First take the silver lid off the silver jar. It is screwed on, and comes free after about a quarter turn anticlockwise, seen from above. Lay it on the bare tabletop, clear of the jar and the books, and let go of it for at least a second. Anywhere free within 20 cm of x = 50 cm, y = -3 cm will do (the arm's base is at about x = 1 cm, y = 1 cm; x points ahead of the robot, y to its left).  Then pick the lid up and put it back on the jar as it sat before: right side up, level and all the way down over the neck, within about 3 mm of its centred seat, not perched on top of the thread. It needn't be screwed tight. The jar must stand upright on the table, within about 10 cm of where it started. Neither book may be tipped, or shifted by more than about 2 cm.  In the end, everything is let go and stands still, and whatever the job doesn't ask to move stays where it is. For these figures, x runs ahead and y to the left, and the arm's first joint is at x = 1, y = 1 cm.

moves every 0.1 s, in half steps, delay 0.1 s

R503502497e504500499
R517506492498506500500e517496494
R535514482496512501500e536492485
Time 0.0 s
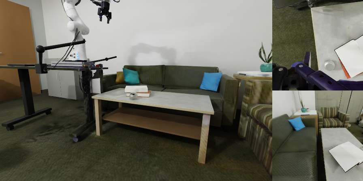C511 R428407583486598510554499584089e333326634

R558524468494520501500e562490475
R584536456492526502500e588488465
R608548444490532502500e617488454
R627564435489538505500e641494444
R644582429489542505500e662504435
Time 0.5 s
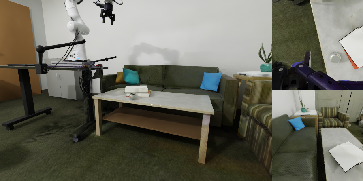C511 R438414577488599507565502576089e343325630

R655604425489546505500e679518429
R665626422488550503500e689536423
R667650424490554502500e695556419
R667672426490556500500e696578415
R663692431492556500500e694600415
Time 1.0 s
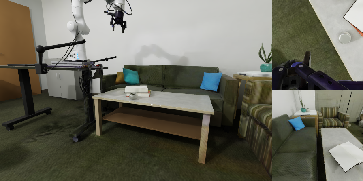C511 R466438563489599502586508551089e375331617

R657710441491558498500e686620419
R646726449493558496500e675640424
R632740459495558495500e660658428
R615748467494558493500e643672434
R599752477496558493500e624680440
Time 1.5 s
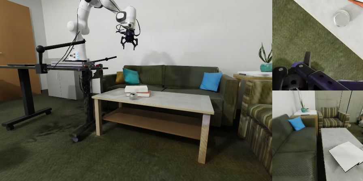C511 R488481555492600499598508518089e403352605

R581748485498556490500e605686449
R562740492500554490500e584686456
R547728497500550490500e565680462
R533710502500548492500e548672470
R524688507502544491500e533658476
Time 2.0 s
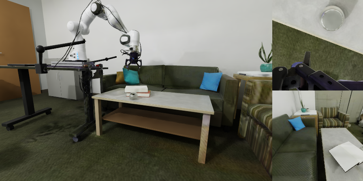C511 R495522555495600499599505489089e419378598

R518662508502538491500e521640483
R516632508502534491500e511618487
R516600507500528492500e506594490
R517566502501520494500e503566493
R518534500501512494500e501542496
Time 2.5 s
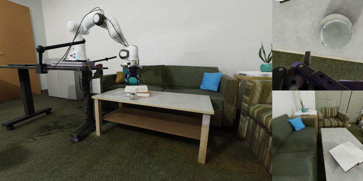C511 R494550558497600500595502469089e423400595

R519514495501508496500
R519502495501506496500
R516500496501506498500
R512502499
R510504500
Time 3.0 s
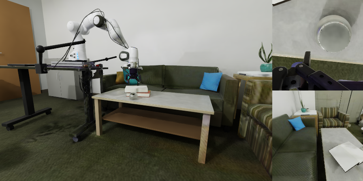C511 R495552558499600499594501466089e423403595

R506504501
R504504501
hold
hold
hold
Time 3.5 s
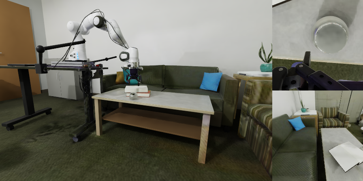C511 R496553557500600500593500464089e423404595

R497498503
R497498503
hold
hold
hold
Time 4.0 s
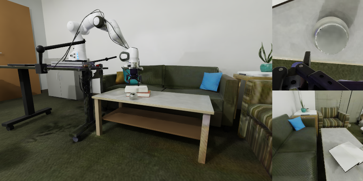C511 R496553558499600500593501464089e423406595

hold
R497518503
R493540506
R493558506
R493568506
R499560502
R504552499
R510542498
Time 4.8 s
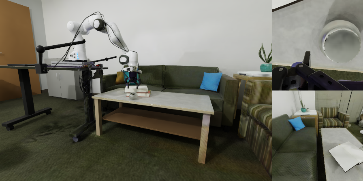C511 R493562560497600501593503464089e423412595

R514534497
R513528495
R511526495
R509526496
R507526496
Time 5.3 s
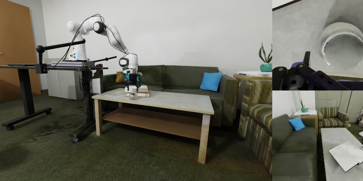C511 R493566559498600501593502464089e423417595

R507522496
R507520496
R507518496
R507512496
R505510497
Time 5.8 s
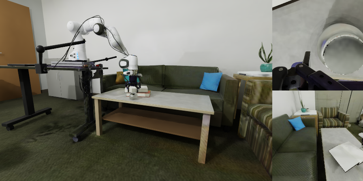C511 R494569559499600501593502464089e422420596

R506508499
R504506499
R504506499
R504504499
R504504499
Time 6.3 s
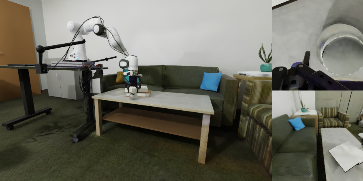C511 R494570559499600500593501464089e422421596

hold
hold
hold
hold
hold
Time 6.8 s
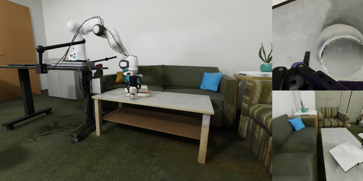C511 R495570559499600500593501464089e422422596

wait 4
R500500498500500498460
R500500498500500498460
R498500499500500498460
R498500499500498500460
R496504499500498500460
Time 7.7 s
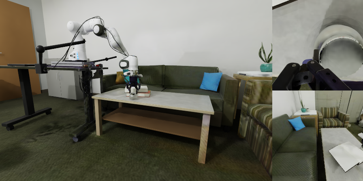C511 R495570559500600500593500464063e422422596

R496508499500498500460
R496512499500498500460
R496516499500498500460
R496516499500476500490
R496516499500452500490
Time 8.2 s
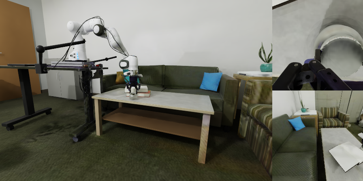C511 R495570559500600500594500466063e422422595

R496516499500418500490
R496516499500396500490
R494516499502384500490
R494516501504378501490
R494516501504376501490
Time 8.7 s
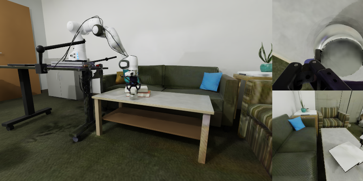C511 R495570559500600499599501517063e420422593

R495514503504374501490
R495514503502374501490
R495514503502372501490
R493514504502372501490
R493514504503372503490
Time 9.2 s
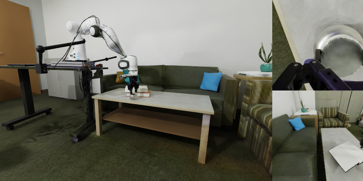C511 R495570559501600499552500586063e417423587

R492514502501372504490
R492514502501372504490
R492514502501372504490
R492514500501374504490
R491514498499380504490
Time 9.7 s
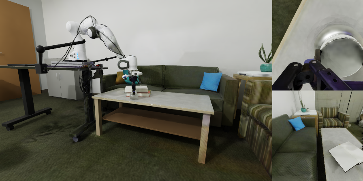C511 R496570559501600500476501597063e414425583

R491514498499384504490e488520493
R491514498499402504490
R491514498499416504490
R491506498499444504490
R491498496501466504490
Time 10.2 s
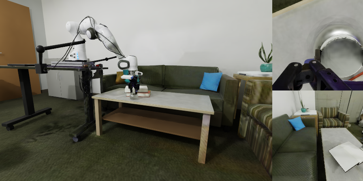C511 R496570560501600500428501569063e412426582

R491488496501480504490
R491478496501486504490e503470493
R491456496501488504490e506448488
R491436498501490504490
R493418497499492502490
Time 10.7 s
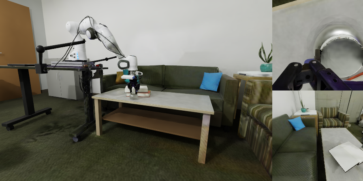C511 R495570559501600501424500565063e412424581

R491408498499492502490
R489414498499494502490
R487424499
R484442502
R484454504
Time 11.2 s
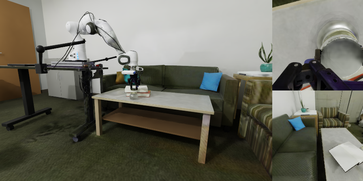C511 R496559559501600500423501563063e413415579

R486466503
R488472503
R492474500
R494476499
R494476499
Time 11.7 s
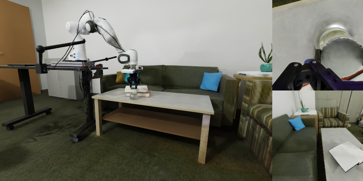C511 R495557559500600501423500563063e412411578

R496476499
R496476499
R498482499
R498490500
hold
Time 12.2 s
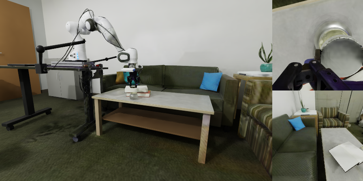C511 R494554559500600500422500563063e412409578

R499504502
R500506502
R502504500
R504504499
R506502499
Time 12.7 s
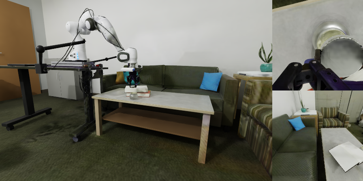C511 R494554559500600500422500563063e412407578

R504504499
R504504499
R504504499
R504504499
R485506506
R466508514
R438512525
R415512532
R405504533
R399496534
R396490537
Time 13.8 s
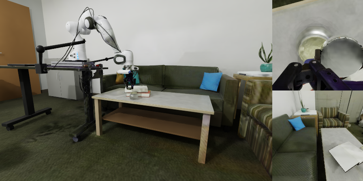C511 R484559563501600501423500564063e411406577

R394486539
R419484531
R419484533
R419486533
R413488539497496503490
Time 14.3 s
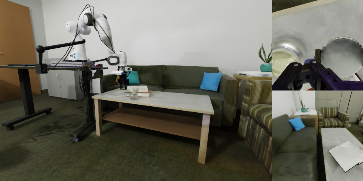C511 R468561569501600501423500564063e411400576

R405498541497496503490
R403504543499496502490
R418504538
R432522534
R443538530
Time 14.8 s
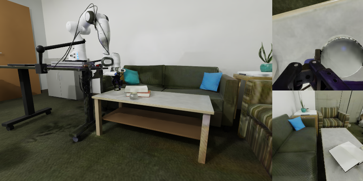C511 R452564575501600501423500564063e414399580

R462534523
R476550520
R488556517
R496552509
R503554505
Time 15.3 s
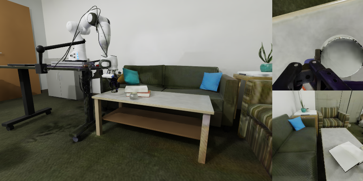C511 R447570577500600501423499564063e416403583

R505550505
R507548504
R507540504
R506536507
R506534507
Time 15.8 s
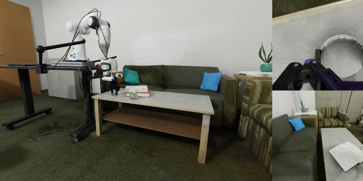C511 R446576577500600500423499564063e416409583

R506532507
R506530507
R506528507
R506526507
R504522507
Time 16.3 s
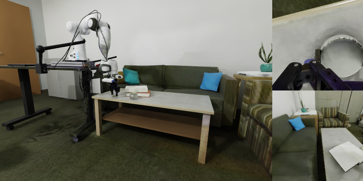C511 R447580577500600500423500563063e416413583

R504518507
R504514507
R504512507
R504512507
R502510508
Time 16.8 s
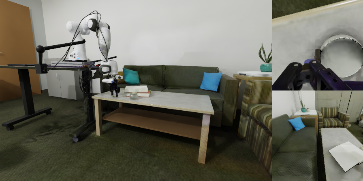C511 R447581577500600500423500563063e416414583

R502508508
R503504505
hold
hold
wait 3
R502498501500498500526
